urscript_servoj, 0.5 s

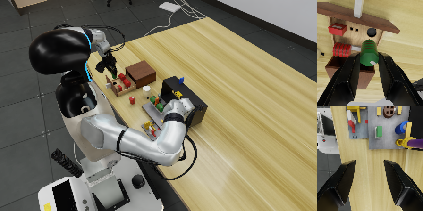R joints -72 -63 71 -15 28 48 64, 267 -114 122, -2 27 -96, 100 3 -1, 43. L joints -68 101 -91 9 57 -59 -12, 200 341 94, 15 3 -99, -28 96 -1, 24. Camera -16 -480 790, 33 56 -76, 86 -51 0
servoj([-1.2595, -1.1073, 1.2367, -0.2560, 0.4885, 0.8387, 1.1144]) # right
rq_move(114) # right
servoj([-1.1789, 1.7627, -1.5924, 0.1516, 0.9968, -1.0263, -0.2096]) # left
rq_move(178) # left

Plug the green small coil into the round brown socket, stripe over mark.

rq_move(113) # right
servoj([-1.4546, 1.4665, -1.4401, 0.1852, 0.9166, -1.3186, -0.3513]) # left
rq_move(255) # left
